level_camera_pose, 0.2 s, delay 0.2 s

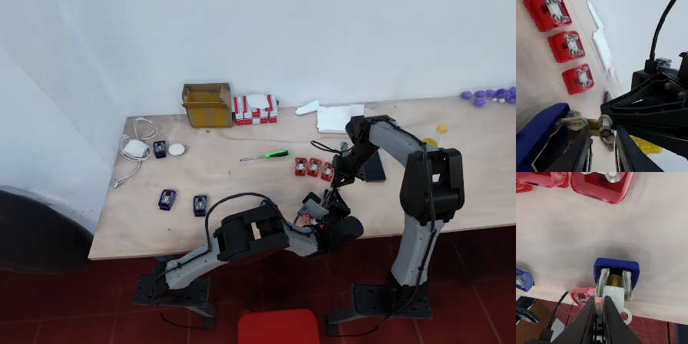R 244 771 435, -37 90 -21, 92 32 -24, 8. L 234 777 400, 20 19 96, 34 -94 11, 22. Camera 849, -1 85 53, 100 1 0
R561693359463590479592532476008 L559694350520519596534406511022

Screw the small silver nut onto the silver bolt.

R561693358463590479592532476000 L559694350520518596550413506000
